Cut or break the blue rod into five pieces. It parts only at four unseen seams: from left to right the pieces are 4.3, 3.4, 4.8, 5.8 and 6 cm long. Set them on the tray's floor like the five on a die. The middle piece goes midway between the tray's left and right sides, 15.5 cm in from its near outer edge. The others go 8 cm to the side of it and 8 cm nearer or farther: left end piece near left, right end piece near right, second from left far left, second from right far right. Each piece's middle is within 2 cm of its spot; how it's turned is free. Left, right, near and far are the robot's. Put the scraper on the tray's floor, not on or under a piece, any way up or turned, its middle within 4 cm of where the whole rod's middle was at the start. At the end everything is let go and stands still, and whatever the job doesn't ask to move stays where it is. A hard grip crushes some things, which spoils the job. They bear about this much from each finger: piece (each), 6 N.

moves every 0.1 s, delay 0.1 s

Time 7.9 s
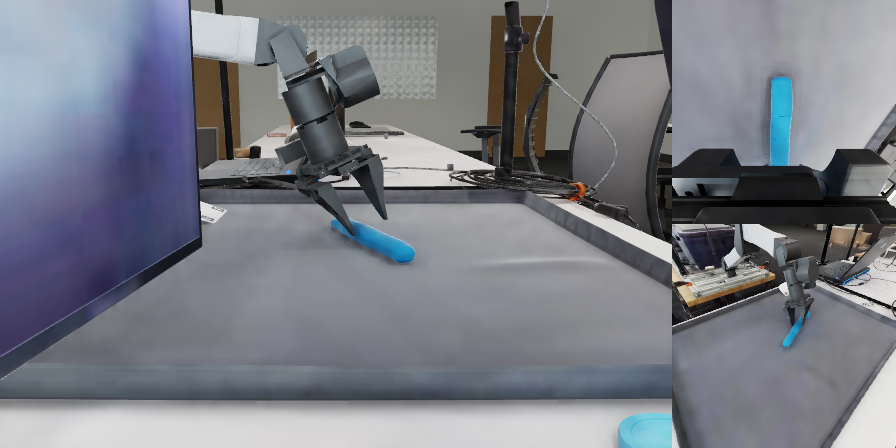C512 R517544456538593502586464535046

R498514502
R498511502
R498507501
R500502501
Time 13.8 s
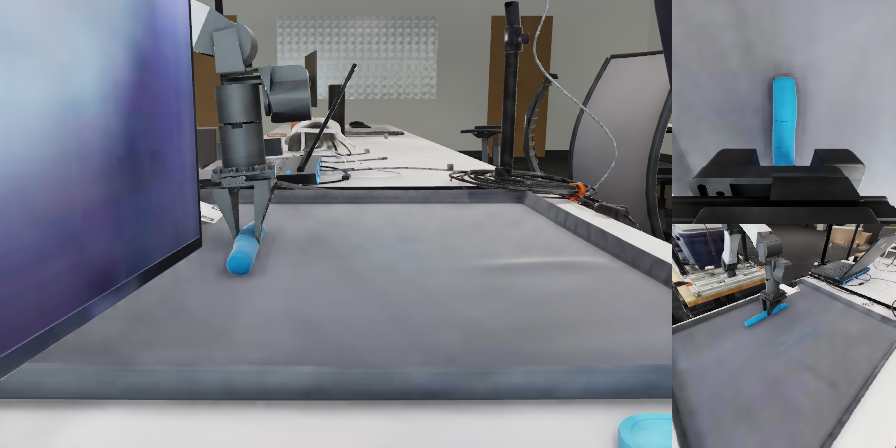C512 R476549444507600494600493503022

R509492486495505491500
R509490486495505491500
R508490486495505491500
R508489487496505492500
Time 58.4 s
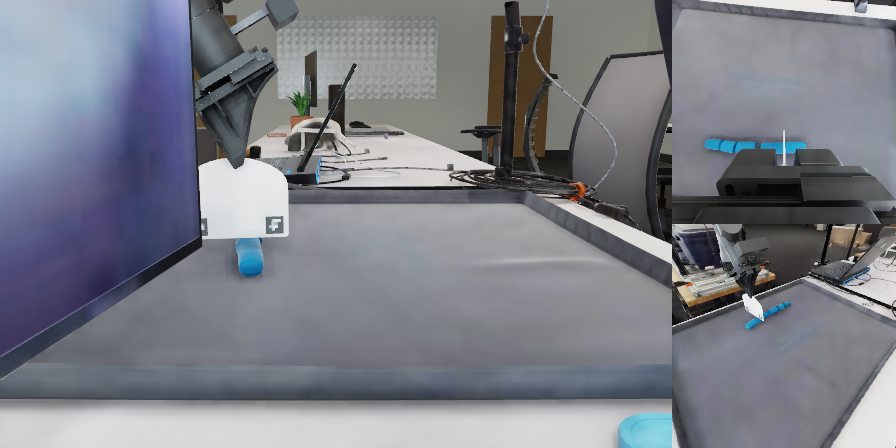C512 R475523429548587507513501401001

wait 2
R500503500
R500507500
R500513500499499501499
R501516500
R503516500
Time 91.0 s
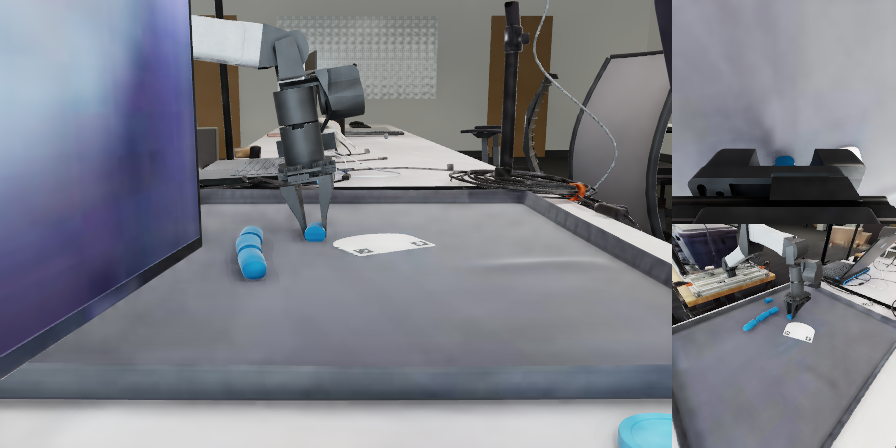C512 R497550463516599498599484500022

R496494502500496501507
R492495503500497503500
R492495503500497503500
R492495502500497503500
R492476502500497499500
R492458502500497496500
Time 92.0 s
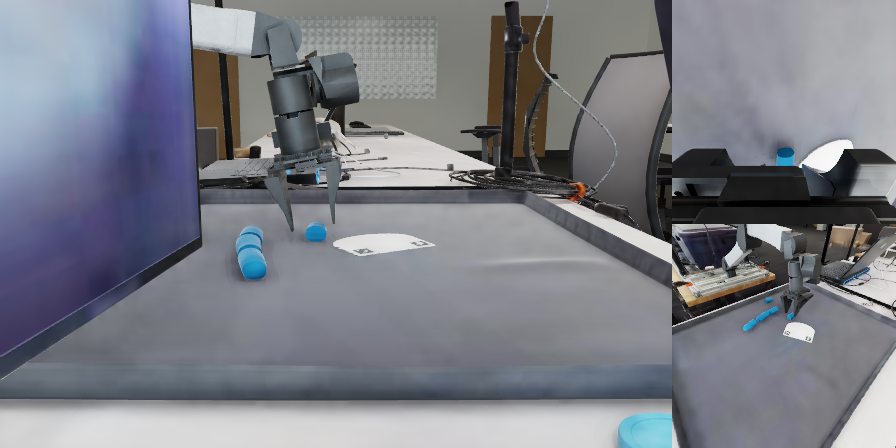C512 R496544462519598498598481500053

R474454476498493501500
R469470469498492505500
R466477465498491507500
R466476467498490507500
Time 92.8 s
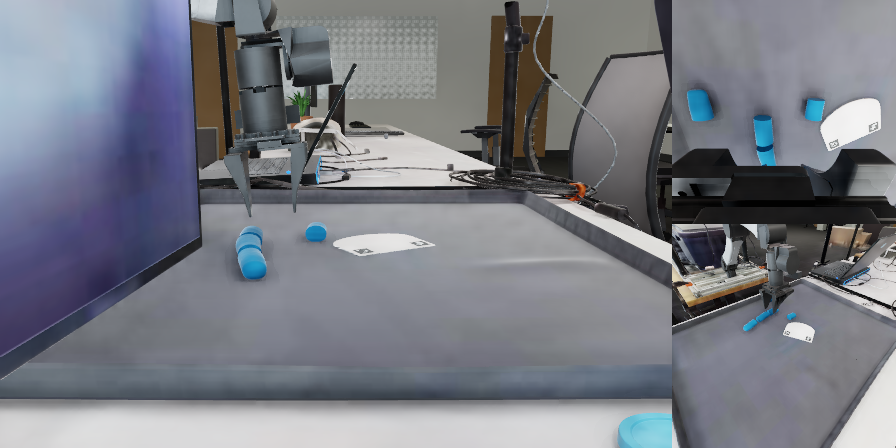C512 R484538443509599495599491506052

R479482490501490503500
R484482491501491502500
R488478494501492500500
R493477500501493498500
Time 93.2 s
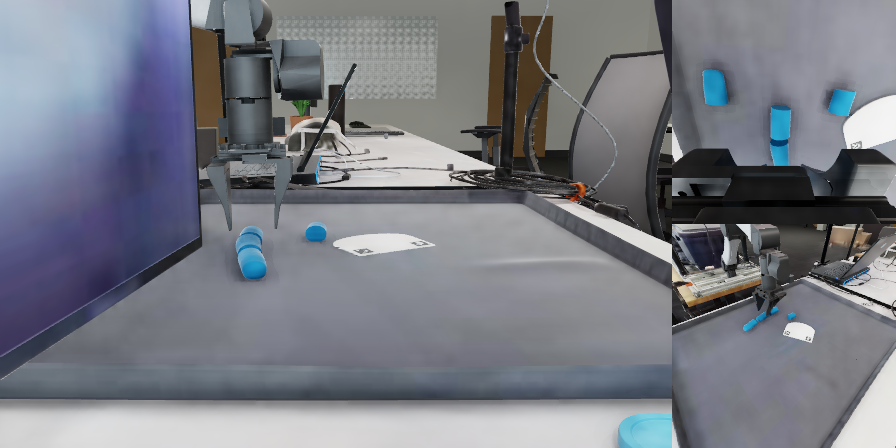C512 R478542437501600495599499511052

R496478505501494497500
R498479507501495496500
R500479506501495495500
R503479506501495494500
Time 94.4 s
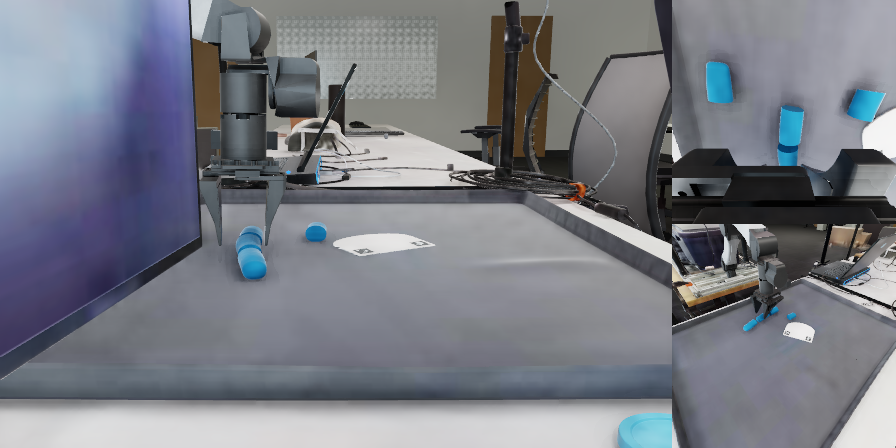C512 R476546436498600496599502514052

R504479505501497495500
R501488503501498498500
R500499503
R498505502
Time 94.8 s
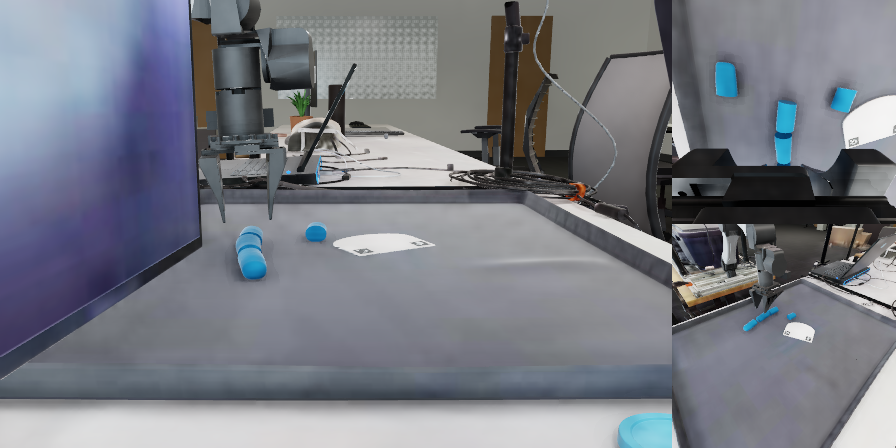C512 R477539436504600496599496516052

R498505501
R498504501
R498504500
R498504500
R499504500
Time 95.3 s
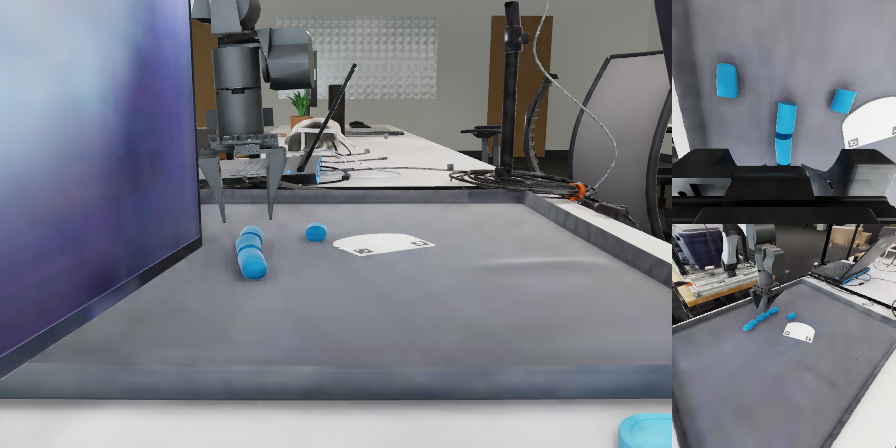C512 R477539436504600496599497517052

R500504500
R501504500
R500504500
R500505500
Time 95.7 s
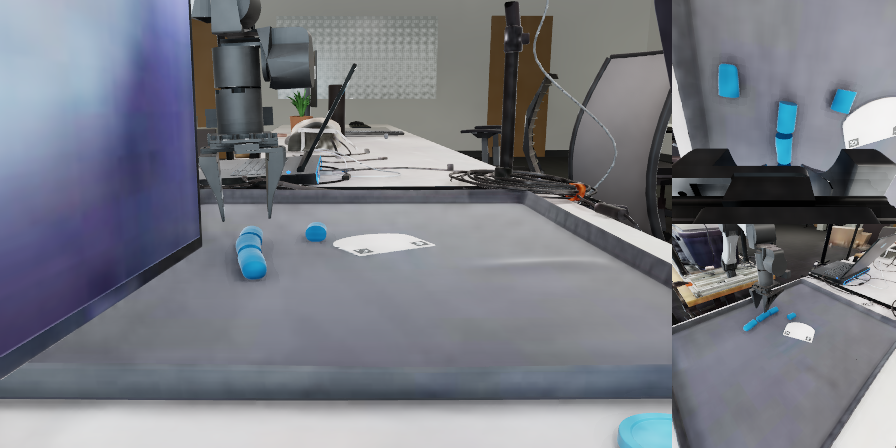C512 R477539436504600496599497517052

R500503500
hold
hold
hold
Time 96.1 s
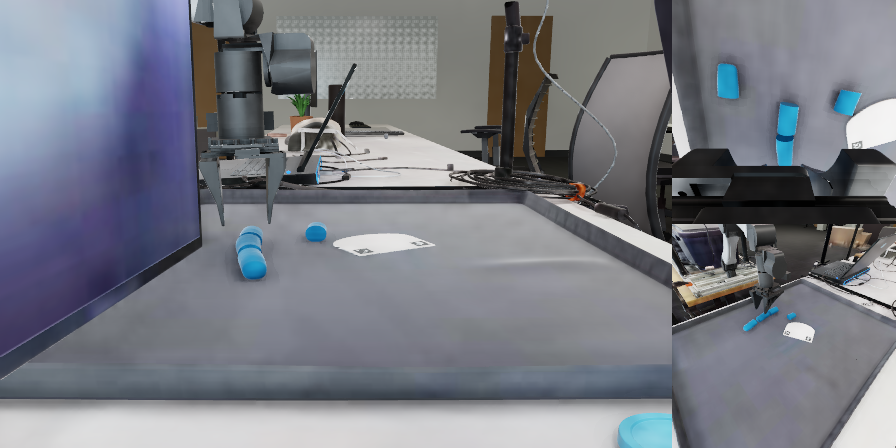C512 R477540437502600497599498517052

hold
R500503500
R501507500
R502515501
R503523501
R503528501
R503530501
R503525502
R503519502
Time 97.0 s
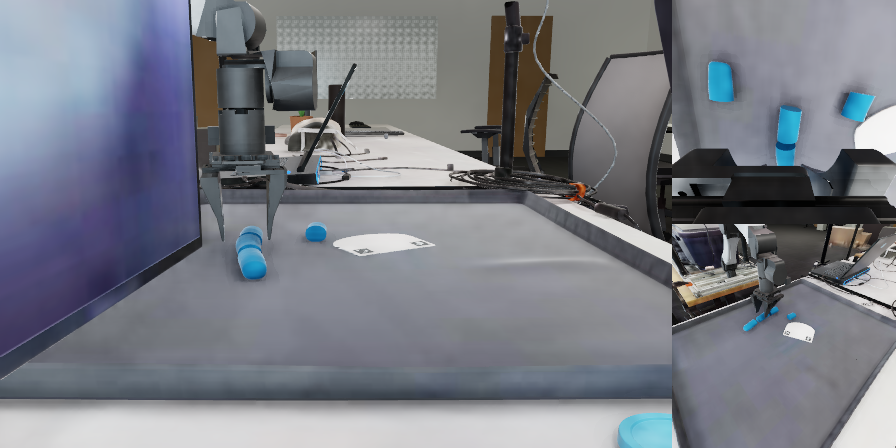C512 R477545437501600497599500517052

R503514502500500497500
R502512501
R503508502
R504505502
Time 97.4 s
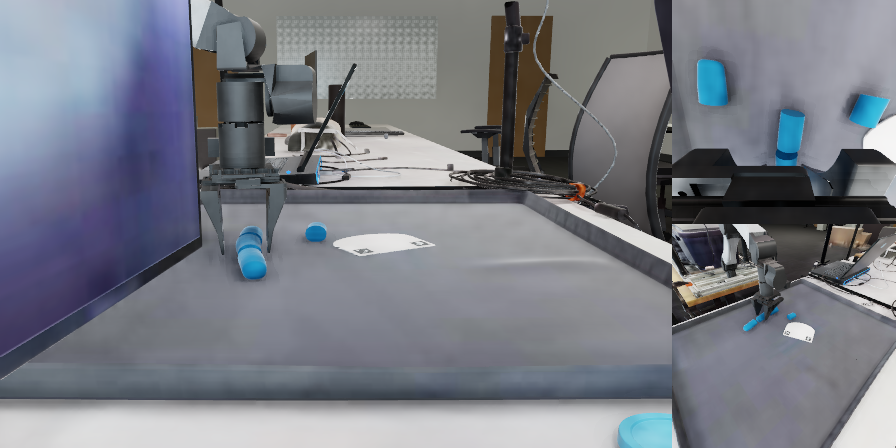C512 R476550437501600497599500517052

R504503501
R503503502
R502503502
R501503502
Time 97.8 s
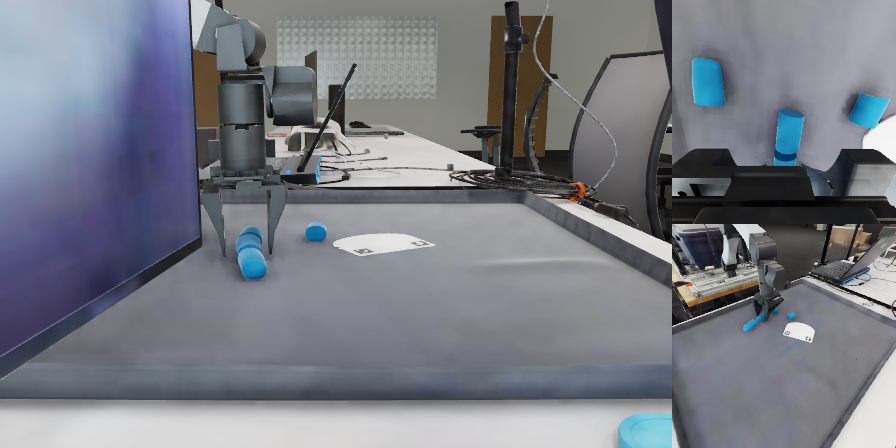C512 R477550437502600497599499517052

R501500502500500498472
R502498501500500498472
R506498502500500497484
R506498502
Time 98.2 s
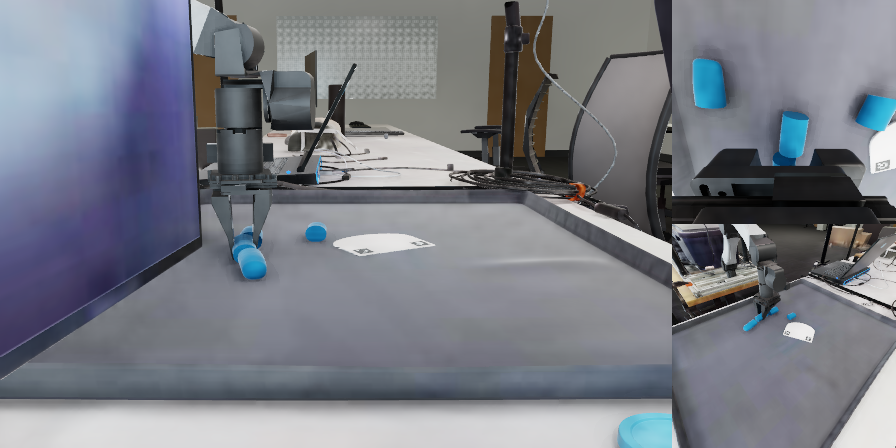C512 R476551436501600496599500516022

R505498502
R504498501
R504498501
R504498501
R504490502
R504482502
R504471501
R504460501
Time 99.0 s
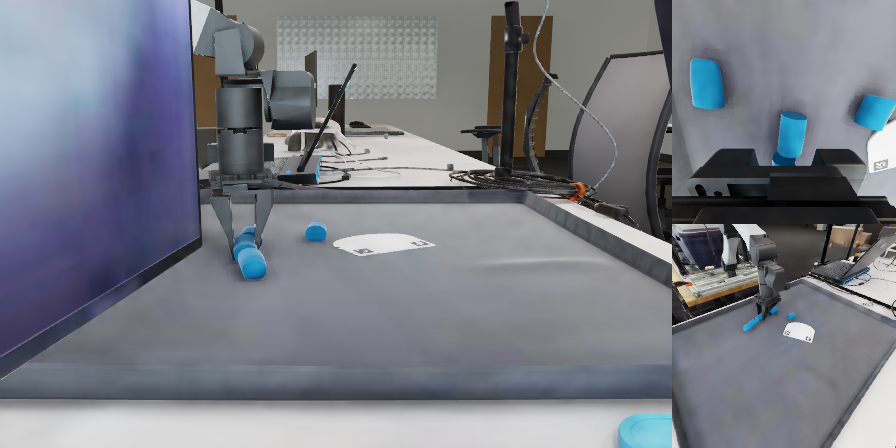C512 R476551437502600496599499516024

R510459492499500497500
R513465483498500497500
R518478475498500497500
R520493469497500498500
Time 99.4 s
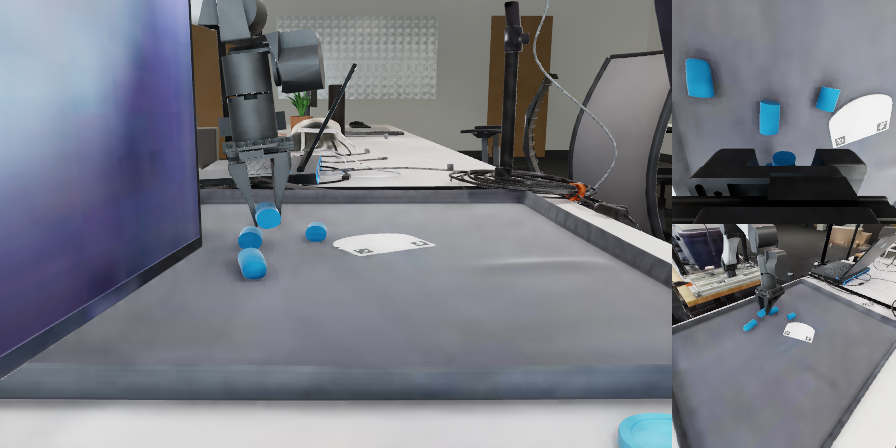C512 R484541437511599496598490516024

R514508467497501501500
R509518467498501504500
R508518472498501504500
R509513476498500503500
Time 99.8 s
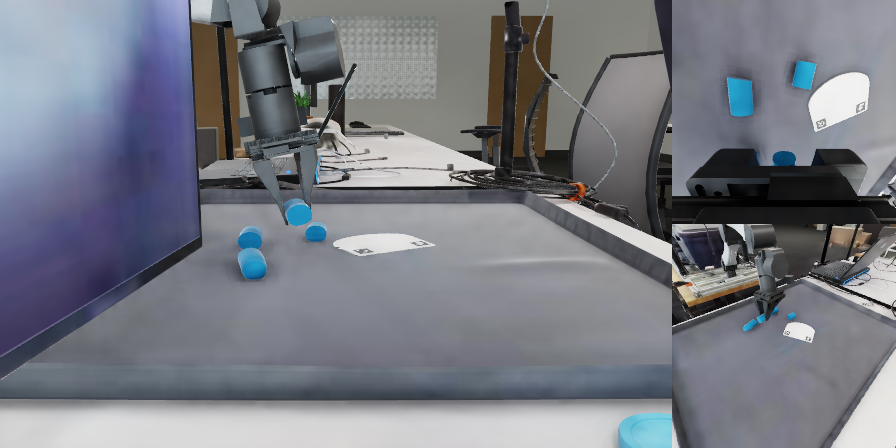C512 R494538430519598495597482516024

R501514482498500505500
R495515486499500506500
R490517488499500508500
R489517489499500508500
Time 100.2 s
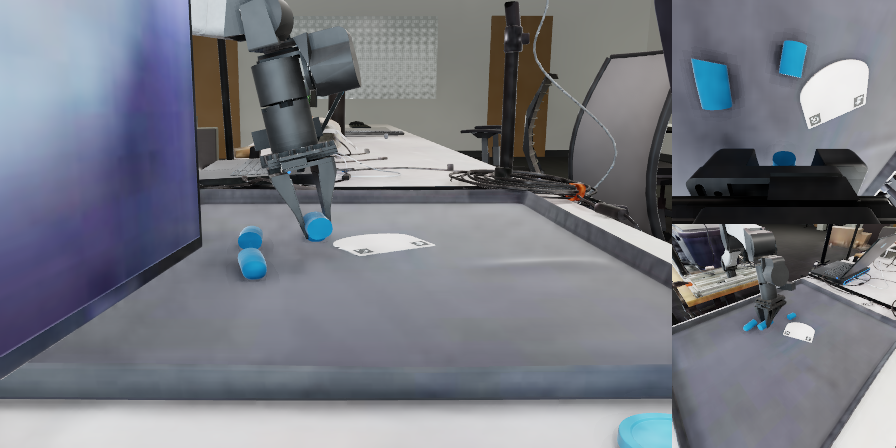C512 R500542427522597494596479516024

R490516488499500508500
R489513488499500507500
R489512488499500507500
R488512488499501507500
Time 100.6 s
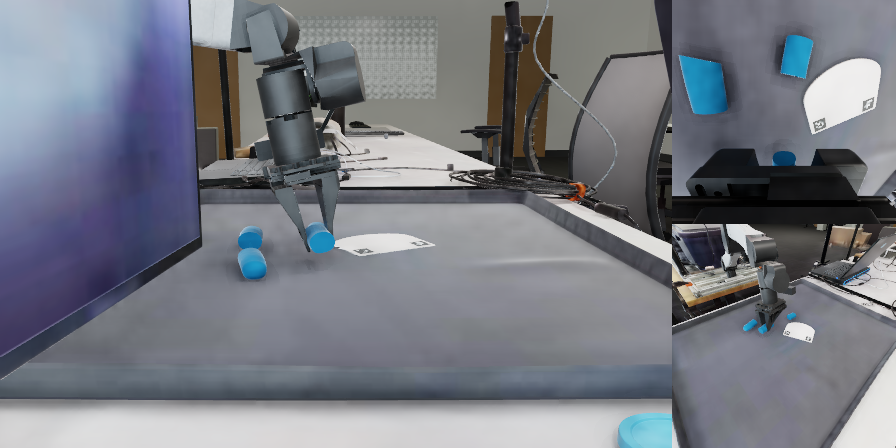C512 R500545427520598494597481517024

R488514488499501507500
R489513488499501507500
R489509488499501506500
R490506488499501506500
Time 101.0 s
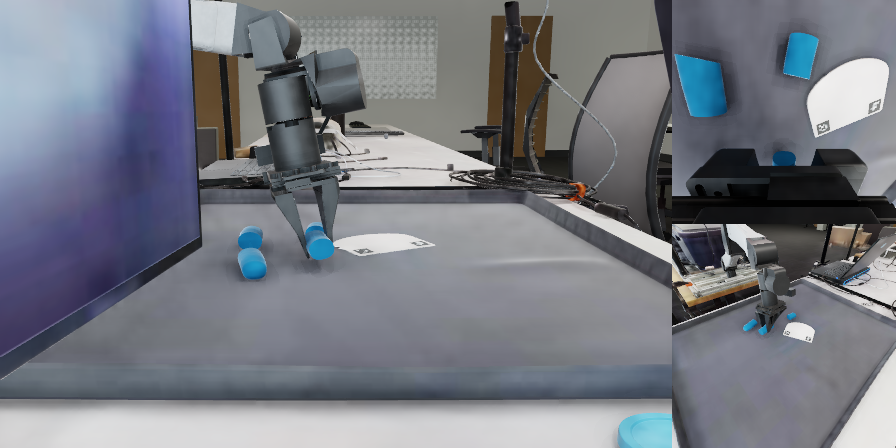C512 R500547427519598494597482517024

R489505488499501506500
R489505488499501506500
R486506489499501507500
R487506490500501506500
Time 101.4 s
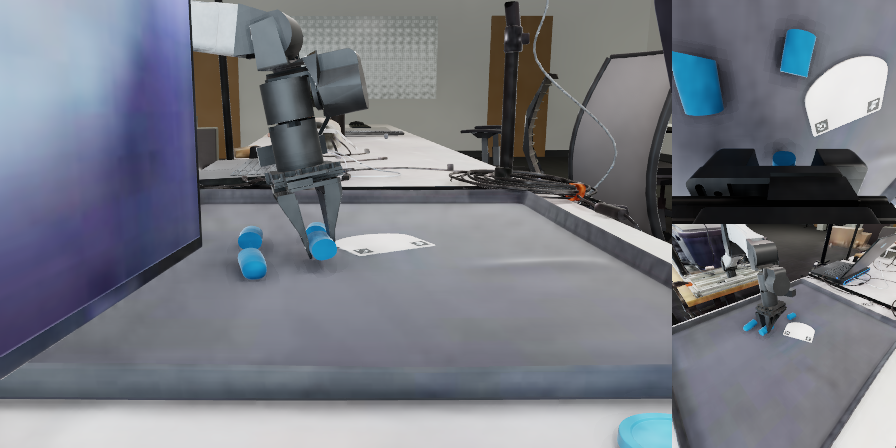C512 R501547426519598494597482517024

R489505494500500505500
R494502498
hold
R501499502
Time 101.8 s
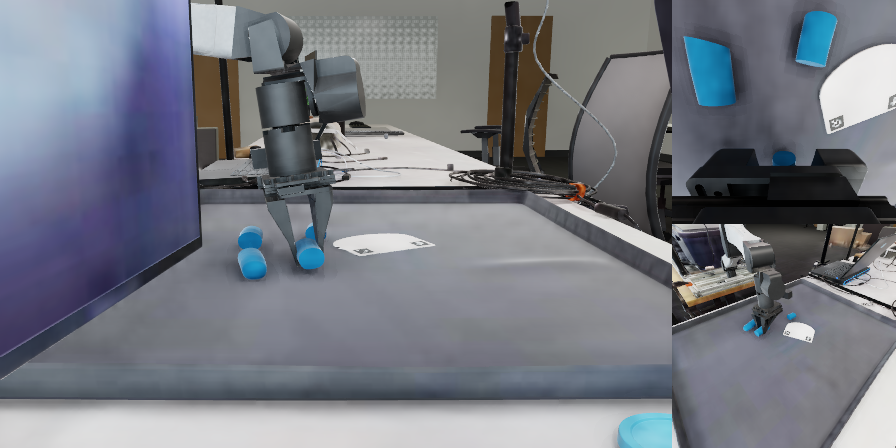C512 R497549423514599495598487516024

R502499502
R502499501
hold
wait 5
R501500500500500499520
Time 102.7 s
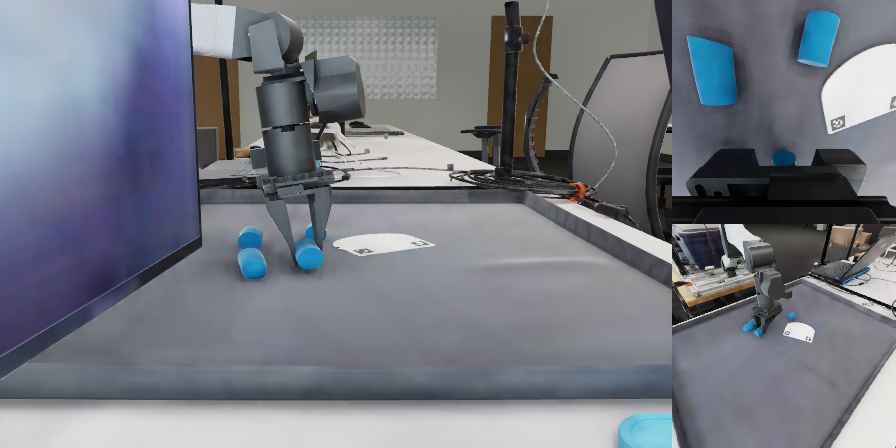C512 R496549423513599494598488516024

R501500500500500499520
R501500500500500499510
R501498500
R502496500
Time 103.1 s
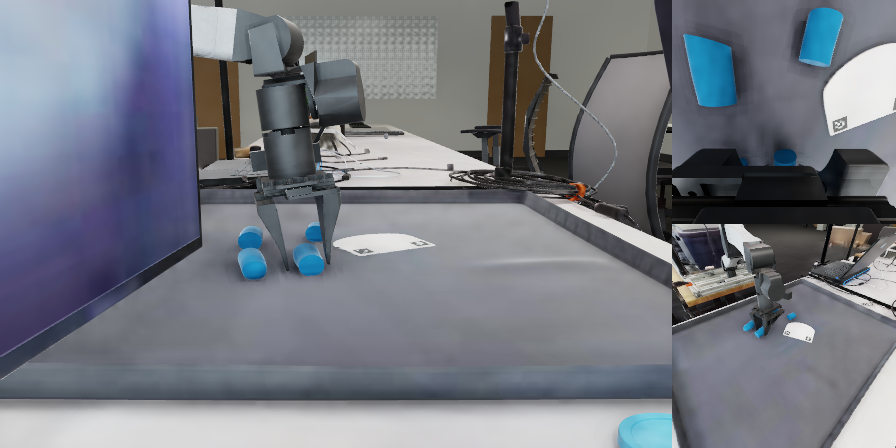C512 R496550423513599494598488516044

R502496500
R502496500
R502480500499500496500
R502463500498501493500
R498446501498501491509
R496429502497501489509
R490435514498502491505
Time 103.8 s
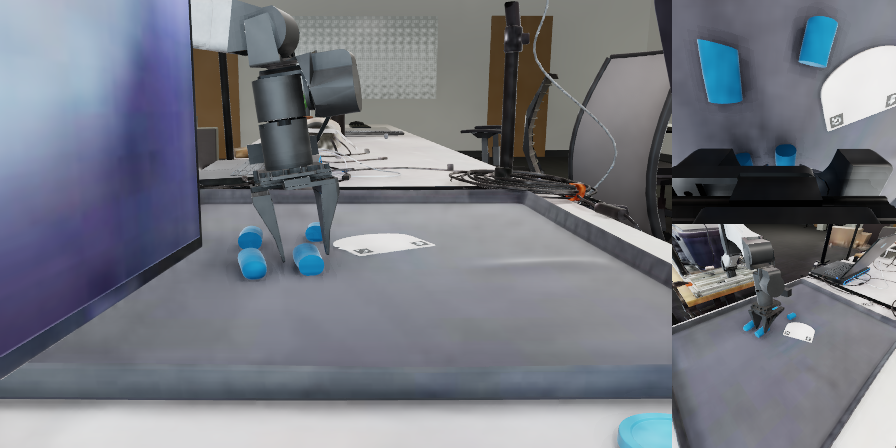C512 R496545423515599494598486516051

R482451526500502496500
R481475528
R480493535503503504500
R476502537503504506500
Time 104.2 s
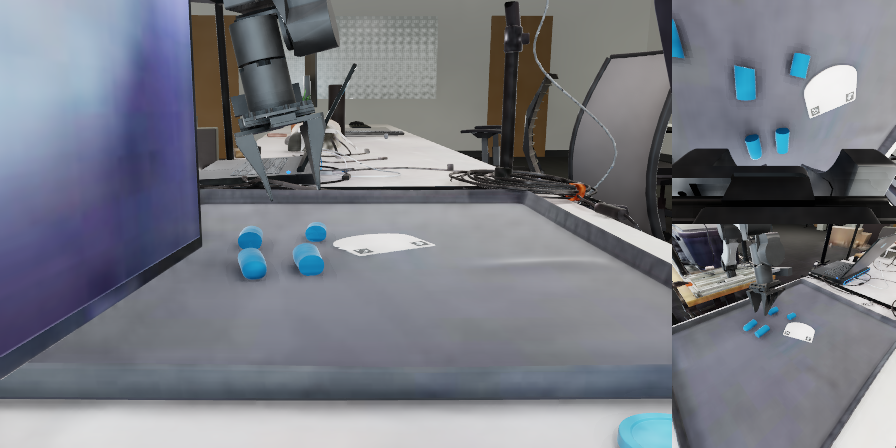C512 R493530428521597492597480518052

R473501539503506507500
R473494541503506505500
R474488541503506504500
R472488538503506505500
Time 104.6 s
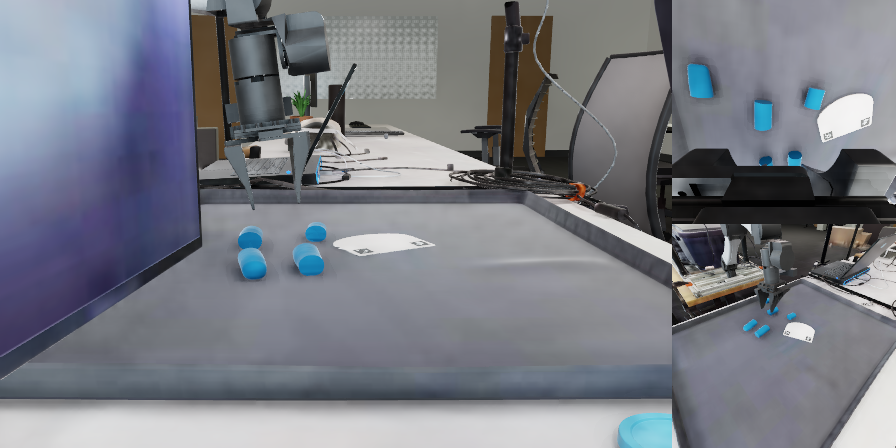C512 R485535440512599494598489516052

R478489527503506504500
R478498521503506505500
R478504517503506506500
R478507516503505506500
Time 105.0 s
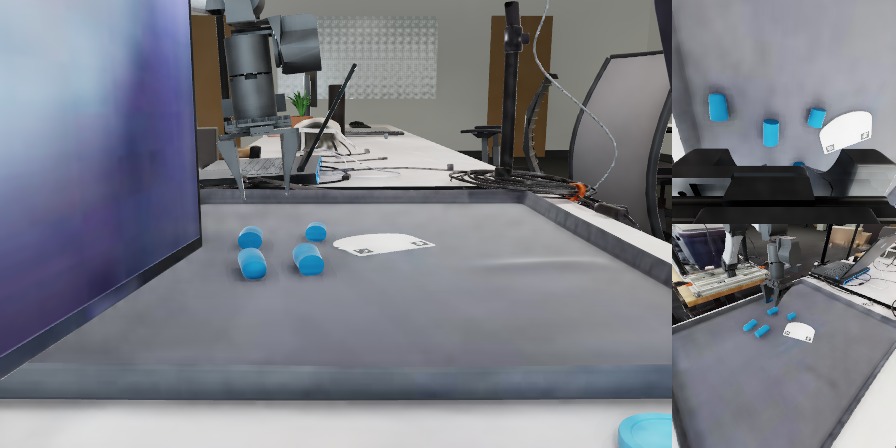C512 R482534447510599495599491514052

R483504518503504504500
R487500517503504502500
R493497514503503500500
R497496510503503498500
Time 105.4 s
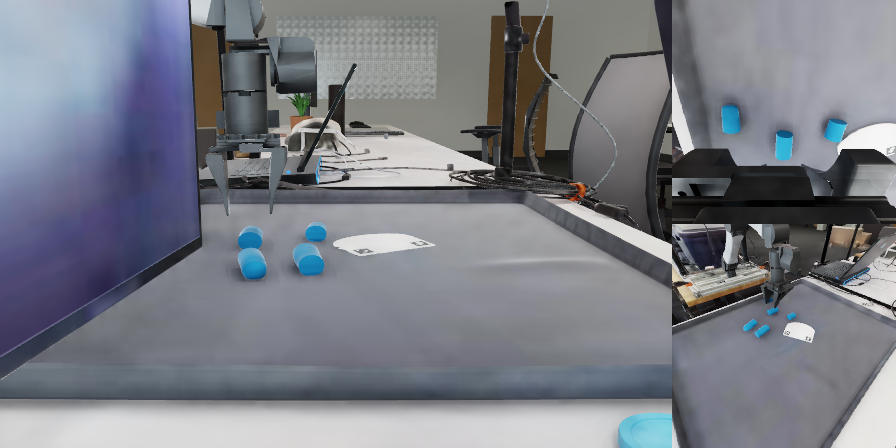C512 R476540450502600495599499512052

R499497508503503498500
R499499507502503498500
R500500507502503498500
R499499507502502498500
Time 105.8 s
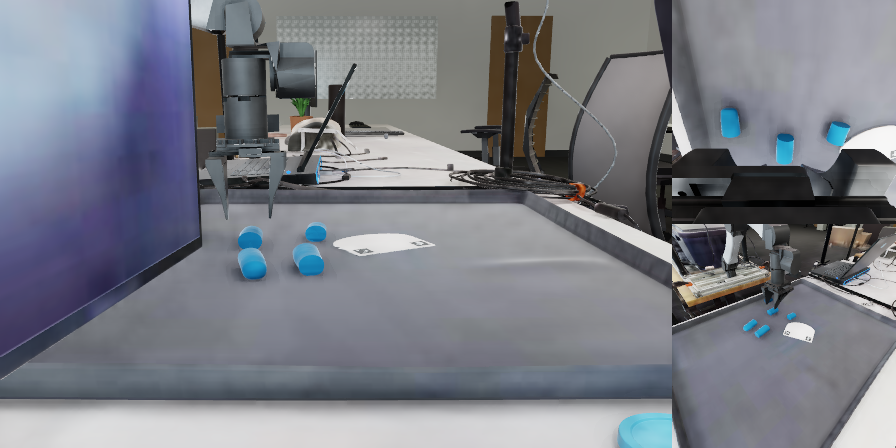C512 R475542451502600495599499512052

R499497507503502499500
R499495507503502499500
R499494507502502498500
R499494507502502498500
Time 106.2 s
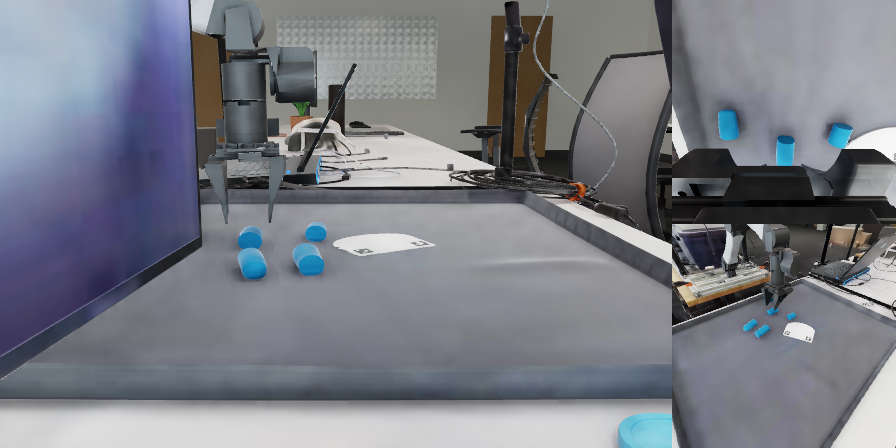C512 R475543451502600495599499511052

R499494507502502499500
R499493507502502499500
R499492506
R499493504
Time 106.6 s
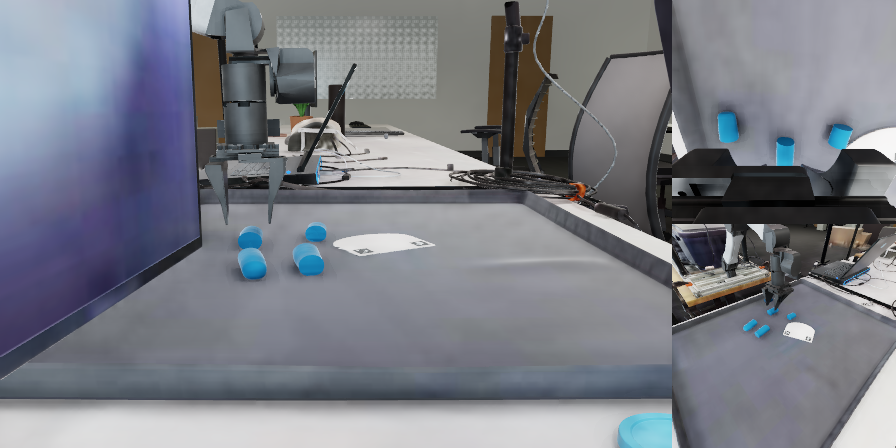C512 R475543452502600495599499510052

R499494502
R499497500
hold
hold
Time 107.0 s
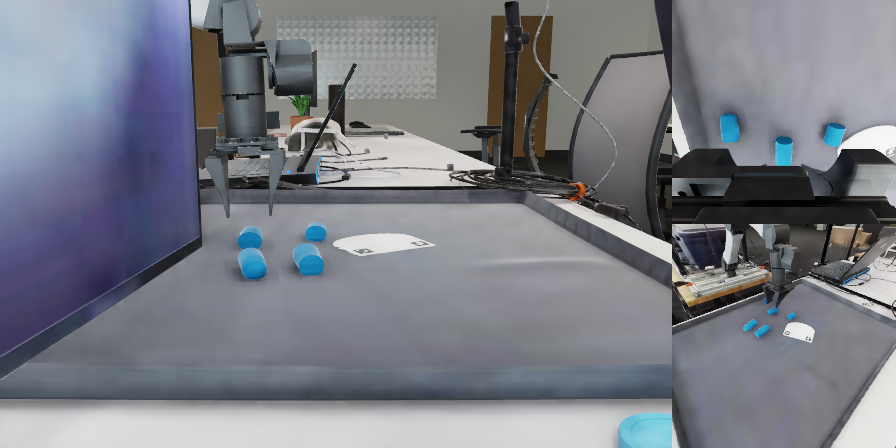C512 R475541453504600497600497509052

hold
hold
hold
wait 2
R501502500
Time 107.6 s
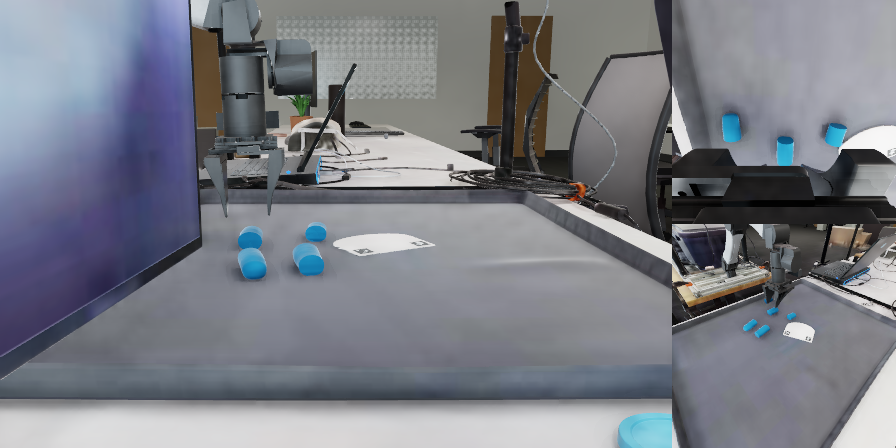C512 R475541453503600497600497509052

R500502500
R500503500
R500503500
R500503499
R500503500
R500503500
R500503499
R501508500
R502513501
R503521501
R504529502
R503531502
R501532502
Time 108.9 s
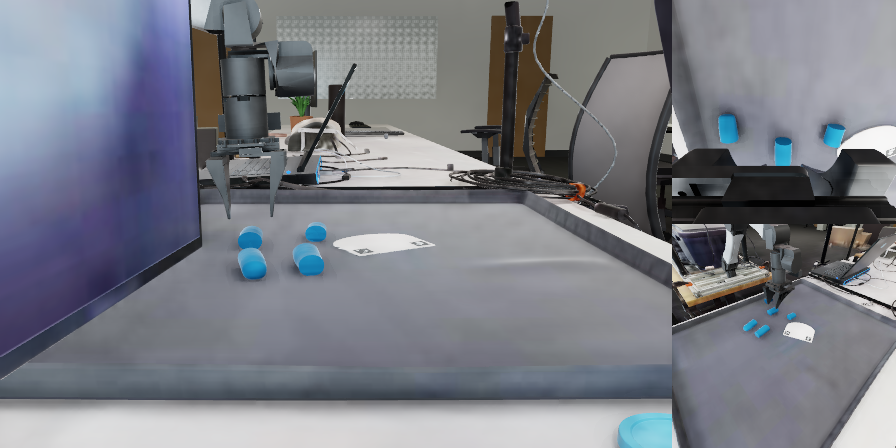C512 R476541453504600497600496509052

R500526502
R501521502
R501517502
R501516502
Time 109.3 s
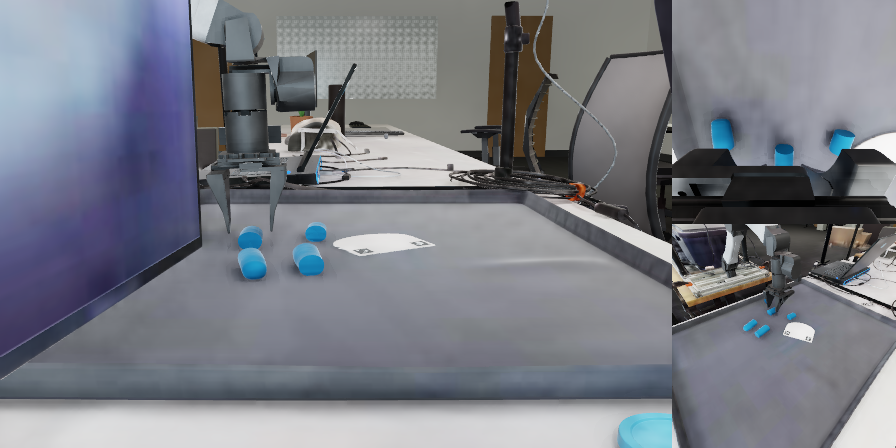C512 R476546453503600497600497509052

R500515502
R499514502
R499514502
R499515502
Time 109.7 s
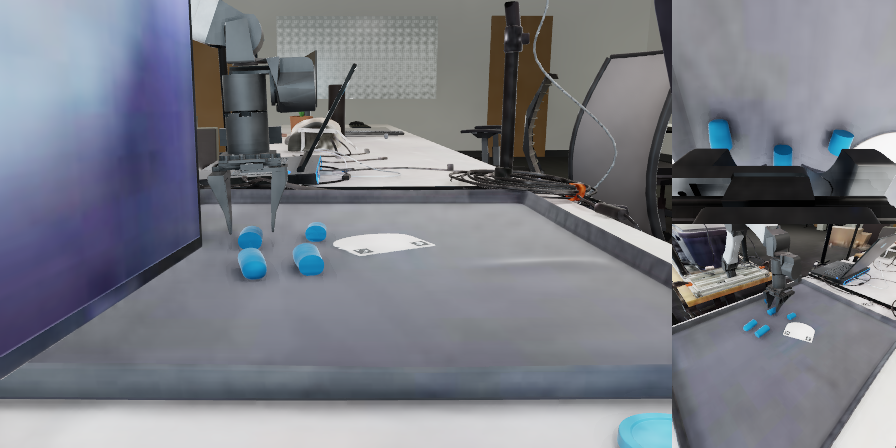C512 R476547453504600497600497509052

R499512502500499501472
R500509501500499500472
R500504500500500500484
hold
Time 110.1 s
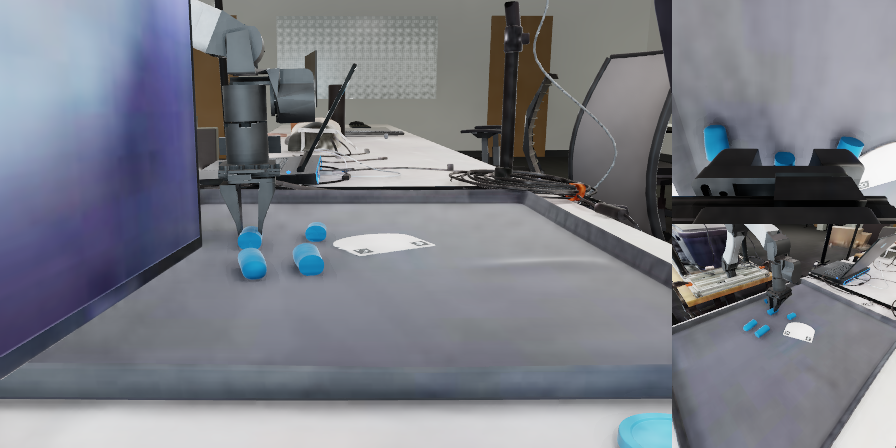C512 R476550453503600497600498510021

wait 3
R500492500
R500484500500500499500
R499473500
R499461499
R499459489
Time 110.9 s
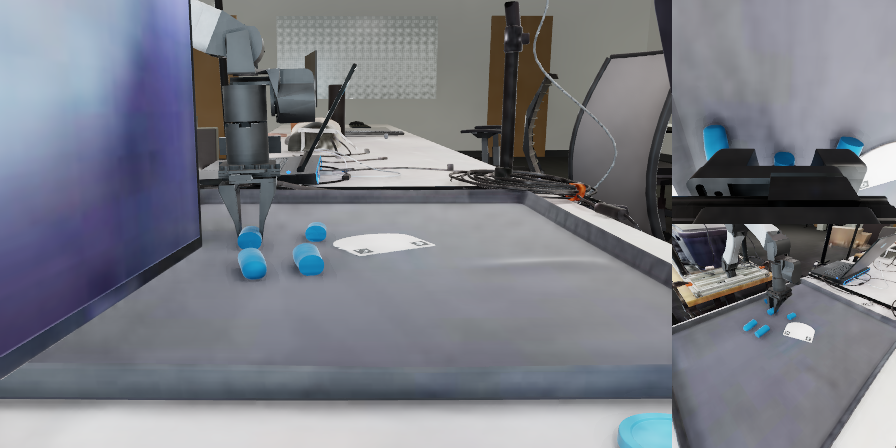C512 R476549453503600497600498510023

R499462478
R496477470
R496486466
R498489469
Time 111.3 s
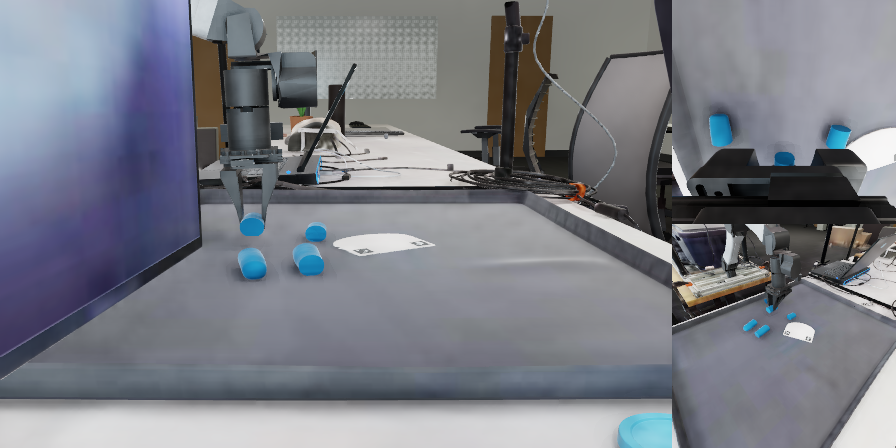C512 R477545450503600497600497509023

R499494480
R499499491500497500500
R499502495500497500500
R500504496
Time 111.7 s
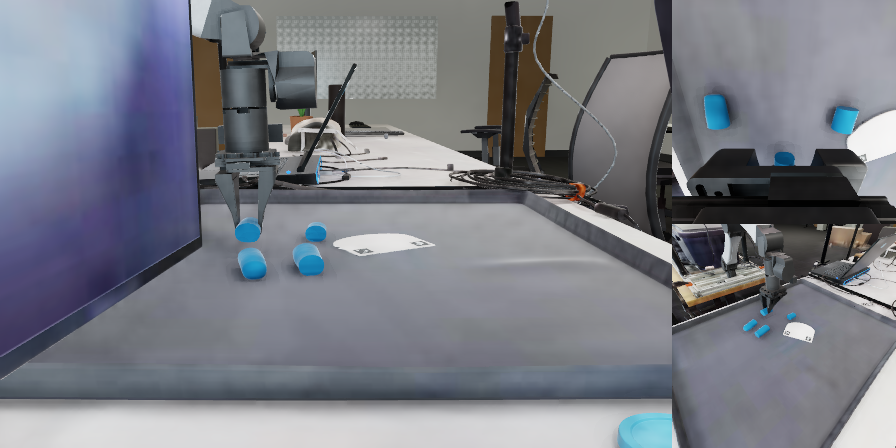C512 R476546444503600497600498508023

R501504496
R502503496
R502504496
R502505496
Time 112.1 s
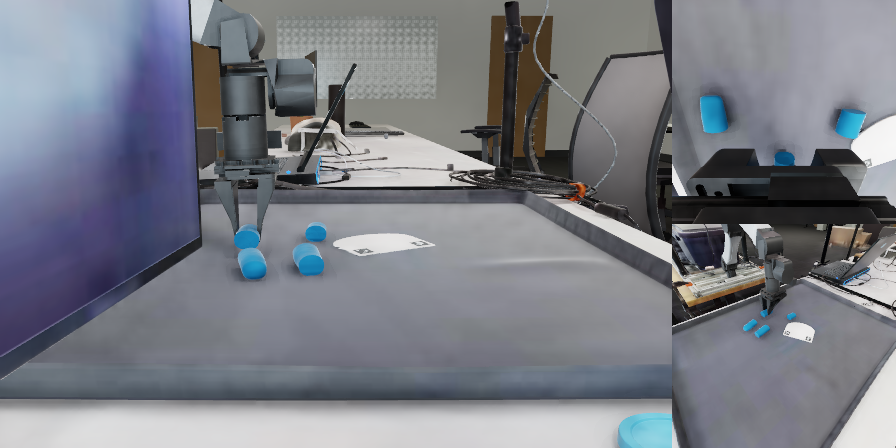C512 R476548444503600497600497508023

R501505496
R500504496
R500501495
R501499495
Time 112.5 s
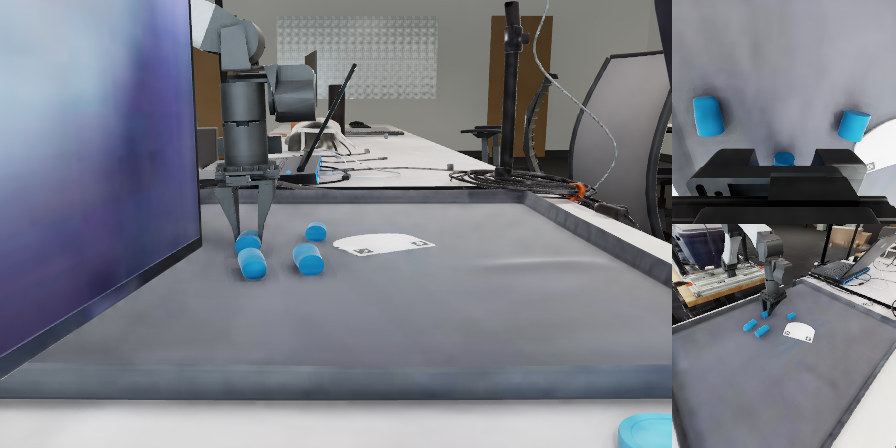C512 R476549444503600497600497508023

R501498496
R500498496
R500498497
R500498498
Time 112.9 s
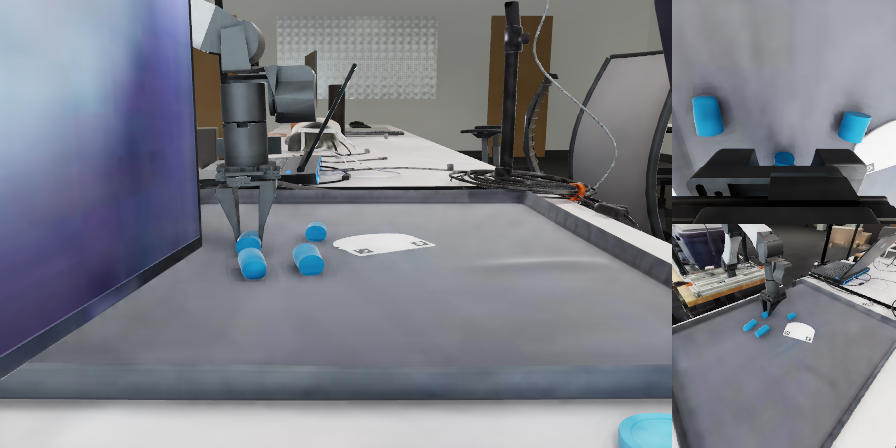C512 R476550444503600497600497509023

R500498498
R500498498
R500498498
R500498498
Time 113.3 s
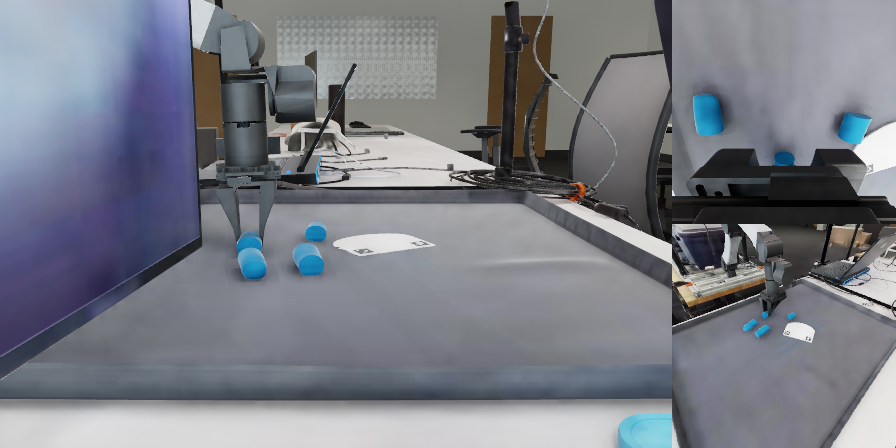C512 R477550444503600497599497511023

R500498499
hold
hold
hold
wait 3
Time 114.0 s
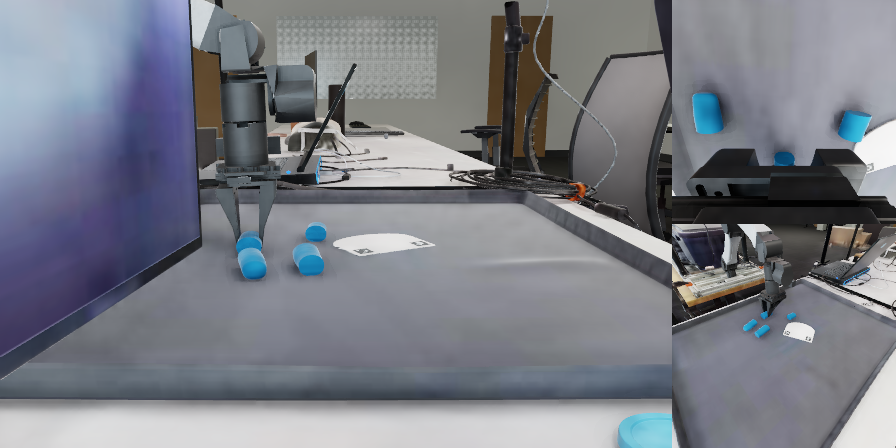C512 R477549443503600497599497510023

hold
hold
hold
hold
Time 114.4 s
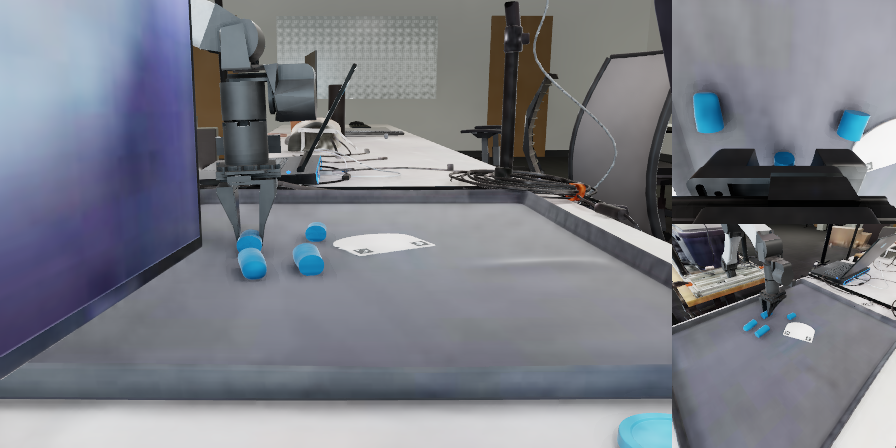C512 R477549443503600497599497510023

hold
hold
R500500500500500500521
R500500500500500500521
R500500500500500500511
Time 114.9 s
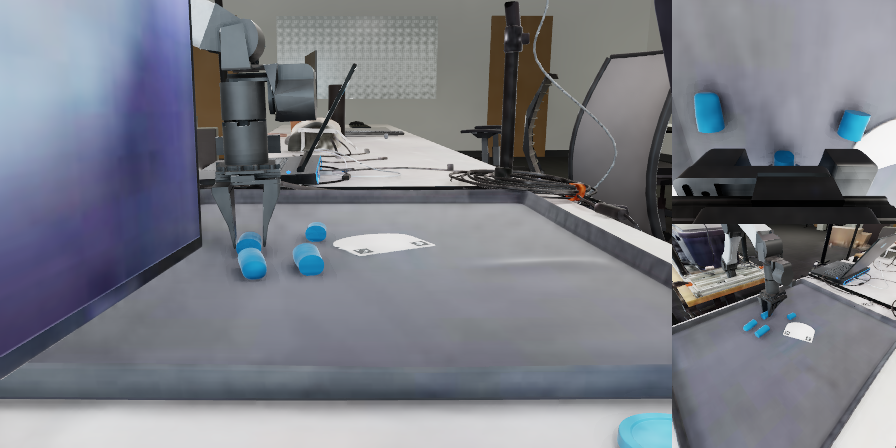C512 R477549443503600497599497510040

hold
hold
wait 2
R499489500
R499478500
